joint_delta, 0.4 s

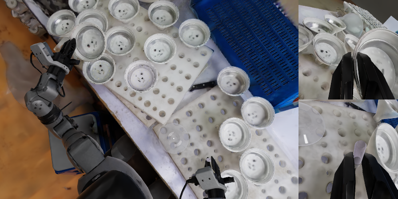R joints -5 -41 -1 -47 -5 42 56, 267 -108 116, 58 62 -54, 81 -34 48, 10. L joints 9 43 95 -20 -103 72 37, 159 455 233, 82 56 -13, 53 -66 53, 7. Camera 132 43 849, 15 18 -97, 77 -64 0

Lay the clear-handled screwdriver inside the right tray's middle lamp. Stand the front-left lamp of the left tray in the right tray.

R369416555557483526558490 L421449420413506480477493
